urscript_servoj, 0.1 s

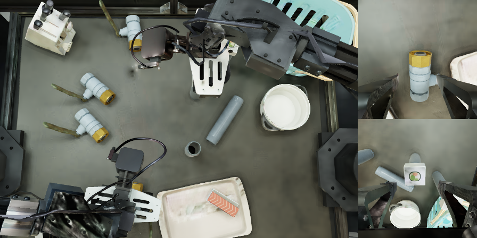R joints -25 18 -15 -2 87 -23, 198 -68 188, 1 1 -100, 100 -1 1, 65. L joints -14 13 19 6 61 -95, -69 100 61, 7 0 -100, -16 -99 -1, 54. Camera 15 -5 734, 15 -2 -99, 1 -100 2
servoj([-0.4405, 0.3148, -0.2697, -0.0432, 1.5133, -0.4020]) # right
rq_move(2) # right
servoj([-0.2441, 0.2243, 0.3274, 0.1029, 1.0627, -1.6573]) # left
rq_move(44) # left

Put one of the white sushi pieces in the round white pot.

servoj([-0.4345, 0.3285, -0.2782, -0.0463, 1.5130, -0.4029]) # right
servoj([-0.2455, 0.2227, 0.3303, 0.1046, 1.0595, -1.6575]) # left
rq_move(48) # left
